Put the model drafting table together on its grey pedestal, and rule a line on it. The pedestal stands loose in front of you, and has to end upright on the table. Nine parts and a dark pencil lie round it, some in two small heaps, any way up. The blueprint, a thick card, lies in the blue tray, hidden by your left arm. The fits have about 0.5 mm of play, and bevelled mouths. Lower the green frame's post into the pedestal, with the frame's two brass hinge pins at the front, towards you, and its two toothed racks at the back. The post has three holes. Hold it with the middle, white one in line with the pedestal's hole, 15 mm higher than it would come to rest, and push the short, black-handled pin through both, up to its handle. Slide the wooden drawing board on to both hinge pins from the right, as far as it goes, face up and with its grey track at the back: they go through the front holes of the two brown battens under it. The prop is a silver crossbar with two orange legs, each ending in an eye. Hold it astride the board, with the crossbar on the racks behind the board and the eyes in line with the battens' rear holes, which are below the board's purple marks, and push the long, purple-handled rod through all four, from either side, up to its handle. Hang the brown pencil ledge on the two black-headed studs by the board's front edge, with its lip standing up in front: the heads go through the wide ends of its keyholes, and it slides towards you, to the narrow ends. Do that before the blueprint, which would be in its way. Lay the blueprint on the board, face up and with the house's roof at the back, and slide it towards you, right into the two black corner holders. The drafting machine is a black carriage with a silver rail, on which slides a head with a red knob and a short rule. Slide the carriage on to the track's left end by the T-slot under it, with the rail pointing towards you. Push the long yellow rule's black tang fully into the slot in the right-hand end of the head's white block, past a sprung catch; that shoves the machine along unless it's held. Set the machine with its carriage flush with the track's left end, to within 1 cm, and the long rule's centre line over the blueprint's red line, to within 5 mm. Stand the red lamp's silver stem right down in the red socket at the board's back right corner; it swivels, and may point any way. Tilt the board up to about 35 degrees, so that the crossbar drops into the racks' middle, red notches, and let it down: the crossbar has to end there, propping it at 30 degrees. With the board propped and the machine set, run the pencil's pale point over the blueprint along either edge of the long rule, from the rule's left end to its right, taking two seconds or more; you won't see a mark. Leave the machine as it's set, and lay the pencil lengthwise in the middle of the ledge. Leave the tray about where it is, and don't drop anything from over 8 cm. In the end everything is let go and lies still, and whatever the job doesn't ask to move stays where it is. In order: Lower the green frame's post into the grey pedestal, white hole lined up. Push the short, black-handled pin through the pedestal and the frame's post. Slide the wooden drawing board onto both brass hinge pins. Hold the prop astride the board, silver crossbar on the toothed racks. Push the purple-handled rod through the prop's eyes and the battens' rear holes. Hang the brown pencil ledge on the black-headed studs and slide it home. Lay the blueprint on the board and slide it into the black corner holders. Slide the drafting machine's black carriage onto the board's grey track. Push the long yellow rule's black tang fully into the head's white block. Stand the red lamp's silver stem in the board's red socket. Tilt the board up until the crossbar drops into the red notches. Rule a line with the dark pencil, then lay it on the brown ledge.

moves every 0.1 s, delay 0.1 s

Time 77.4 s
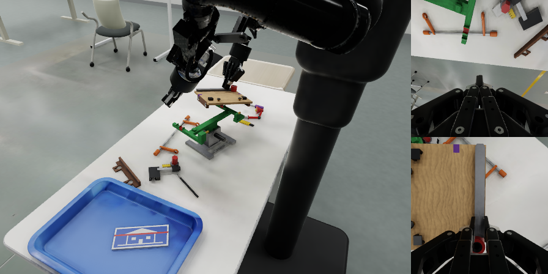C537 R519632501467591473545490411016e584534533 L471615442458582540548483586000e497515378

R476484453515473497490
R480486463513479498490
R480487466514481498490
R480489470514483499490
R481490472513484499490
